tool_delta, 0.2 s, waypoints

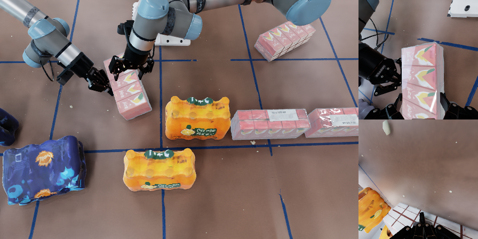R -222 767 467, 66 65 -37, 3 47 88, 0. L -156 711 494, -36 92 -14, 86 39 33, 88. Camera 791, 4 90 42, 100 -5 0

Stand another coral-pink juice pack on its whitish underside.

R506499499500495503501 L498468491485500500499
